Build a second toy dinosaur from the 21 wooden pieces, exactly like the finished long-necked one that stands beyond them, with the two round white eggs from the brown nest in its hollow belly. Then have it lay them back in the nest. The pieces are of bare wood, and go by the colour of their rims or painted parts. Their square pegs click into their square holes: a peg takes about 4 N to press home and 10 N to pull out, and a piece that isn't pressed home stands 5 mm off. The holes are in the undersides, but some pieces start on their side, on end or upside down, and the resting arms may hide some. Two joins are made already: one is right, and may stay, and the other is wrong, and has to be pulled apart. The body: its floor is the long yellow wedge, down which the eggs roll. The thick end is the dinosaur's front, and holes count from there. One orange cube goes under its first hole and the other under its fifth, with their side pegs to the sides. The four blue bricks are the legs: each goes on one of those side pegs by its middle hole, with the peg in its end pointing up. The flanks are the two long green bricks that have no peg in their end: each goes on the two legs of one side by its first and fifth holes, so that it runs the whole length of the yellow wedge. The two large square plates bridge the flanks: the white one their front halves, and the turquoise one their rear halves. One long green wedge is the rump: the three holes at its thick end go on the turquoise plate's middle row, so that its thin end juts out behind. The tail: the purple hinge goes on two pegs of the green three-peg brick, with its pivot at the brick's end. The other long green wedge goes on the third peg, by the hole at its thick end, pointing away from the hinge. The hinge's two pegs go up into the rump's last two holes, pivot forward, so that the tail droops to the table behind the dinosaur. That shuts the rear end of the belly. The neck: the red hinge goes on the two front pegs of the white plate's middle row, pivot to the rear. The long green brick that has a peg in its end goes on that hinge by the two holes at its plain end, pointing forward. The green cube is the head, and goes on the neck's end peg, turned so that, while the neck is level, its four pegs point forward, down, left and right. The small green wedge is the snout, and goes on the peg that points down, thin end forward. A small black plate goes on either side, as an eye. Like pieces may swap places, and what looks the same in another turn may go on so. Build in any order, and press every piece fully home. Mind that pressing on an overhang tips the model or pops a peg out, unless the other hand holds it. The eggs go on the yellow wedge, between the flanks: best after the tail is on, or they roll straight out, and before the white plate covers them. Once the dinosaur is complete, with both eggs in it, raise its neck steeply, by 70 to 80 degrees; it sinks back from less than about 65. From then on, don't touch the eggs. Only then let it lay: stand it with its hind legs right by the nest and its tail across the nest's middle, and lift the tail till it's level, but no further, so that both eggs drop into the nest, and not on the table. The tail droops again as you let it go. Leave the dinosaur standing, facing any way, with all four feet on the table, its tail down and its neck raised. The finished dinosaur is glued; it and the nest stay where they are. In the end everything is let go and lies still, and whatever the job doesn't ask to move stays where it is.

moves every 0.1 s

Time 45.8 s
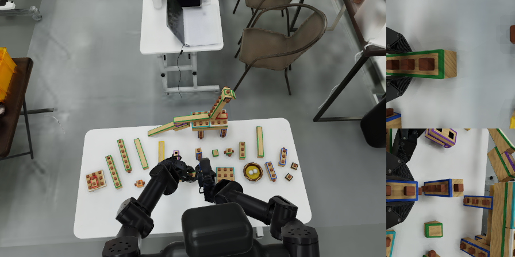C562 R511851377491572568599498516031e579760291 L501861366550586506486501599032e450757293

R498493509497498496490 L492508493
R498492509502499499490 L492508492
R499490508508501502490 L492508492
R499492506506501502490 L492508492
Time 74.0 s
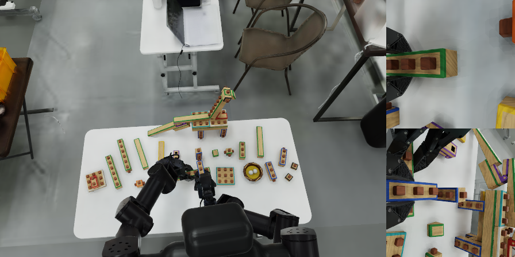C562 R510848368487559580598497518032e581764281 L499861367550586507486501599032e449756295

R500499500501498502490 L495509489
R500499500499500506490 L494509490
R500499500499501503490 L494509490
R500499500500501499490 L494509491
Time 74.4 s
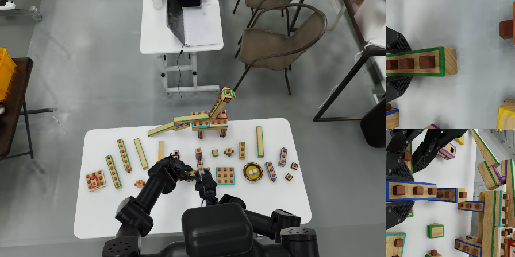C562 R510848368485558580598500518032e582764281 L499861367550586506486501599033e449756294

L494509491
L494508492
L494508492
L494508492
L494508492
L494508492
L494508492
L494508492
R500503500497501500490 L495506494499499501490
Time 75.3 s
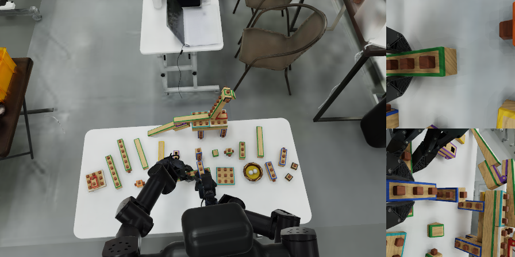C562 R510848368486558580598499518032e582764281 L499861367550586506486501599032e449756294

R500506499493502499490 L496504496
R501506498494502499490 L497504496
R503508497493502500490 L500502498500500500490
R504511496491502500490 L501500499
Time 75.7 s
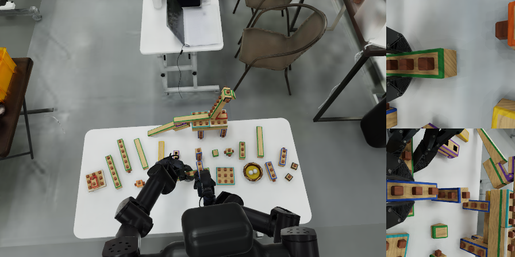C562 R509849368488565575599500516032e582763283 L498861367549587507485501599032e449756294

R504509496493501499490 L502500498
R505510495494501499490 L503499499
R505512494493502499490 L504498500500501499490
R505511494494501499490 L505498500
